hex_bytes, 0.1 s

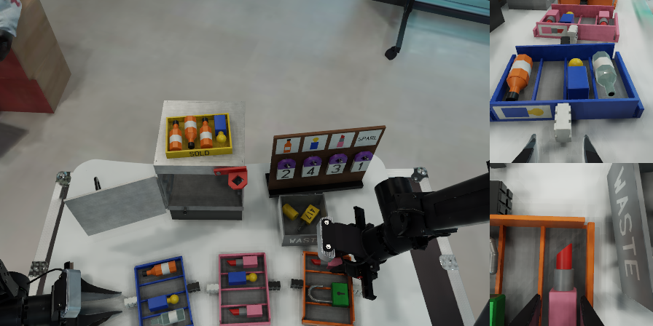R 185 759 297, -50 86 3, 7 0 100, 27. L -231 757 217, 92 31 22, 23 0 -97, 30. Camera 780, 1 82 58, 100 -1 0

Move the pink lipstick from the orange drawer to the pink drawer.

8147F77F98038117F8FFF800800800800800800A74
